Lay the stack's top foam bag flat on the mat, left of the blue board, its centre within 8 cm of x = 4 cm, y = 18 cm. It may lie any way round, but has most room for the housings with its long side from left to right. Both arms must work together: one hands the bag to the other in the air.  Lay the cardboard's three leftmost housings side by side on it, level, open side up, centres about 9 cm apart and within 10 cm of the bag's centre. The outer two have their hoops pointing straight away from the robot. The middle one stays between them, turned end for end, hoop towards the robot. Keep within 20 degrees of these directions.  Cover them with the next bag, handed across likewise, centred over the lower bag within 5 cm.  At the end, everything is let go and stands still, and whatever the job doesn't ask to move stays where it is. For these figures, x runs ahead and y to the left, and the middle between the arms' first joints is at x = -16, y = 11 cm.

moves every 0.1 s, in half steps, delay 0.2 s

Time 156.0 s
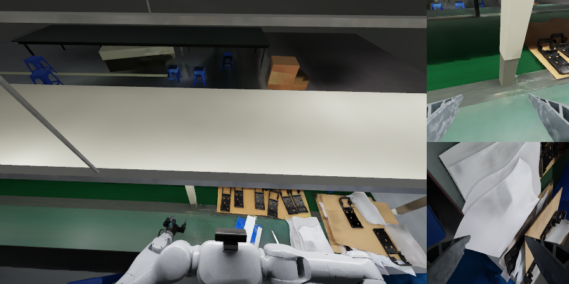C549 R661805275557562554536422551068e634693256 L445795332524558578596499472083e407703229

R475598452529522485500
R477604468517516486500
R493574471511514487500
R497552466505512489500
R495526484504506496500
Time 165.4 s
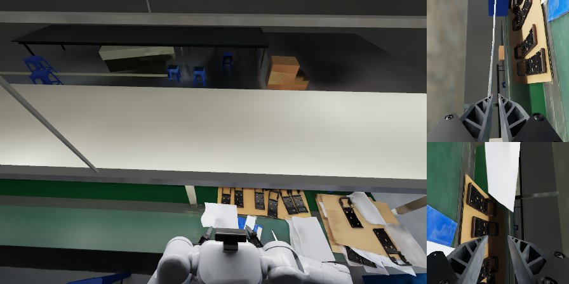C549 R555791324466540585505410544024e629717252 L498794319543506590497600495006e431733223

R468526634451500511500 L455576426488502505495
R455538639459500510500 L455576426490500505495
R447550638459502510500 L460574435492500505495
R443550640459504512500e424600616 L469574447492500505495
R441550640459504512500e410576637 L483562473
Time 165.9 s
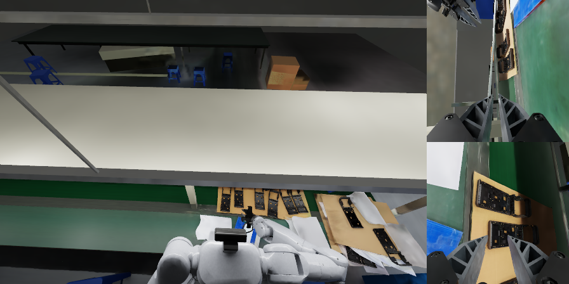C549 R550801348463572558508440580024e627719265 L489809303544513589494599489006e431732222

R443550638457500510500 L493554493
R447542621463500510500 L498542504
R452536607469502507500 L500536504
R463530574476502504500 L502520504
R469516553484500503500 L502506504
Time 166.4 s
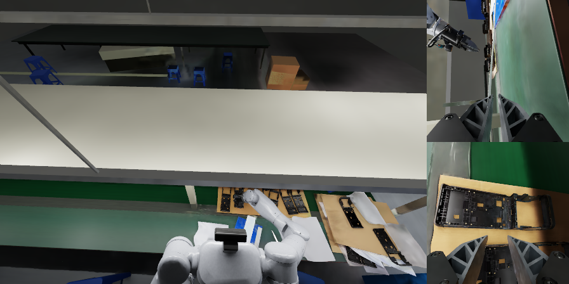C549 R539818379457587525513479597024e604736296 L485824298544516589493599486006e436738225

R482508526492500503500
R491500511
hold
hold
hold
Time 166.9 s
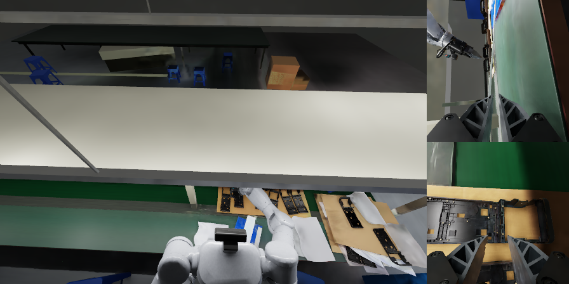C549 R535820385455587519514486598024e591736307 L486825298544516589493599486006e438739226

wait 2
R487518509 L500504500492500503519
R472536519 L500508500483500508519
R467544517 L498506498481500510514
R469540513 L498502498481500510500
R477534510 L493502491483500508500
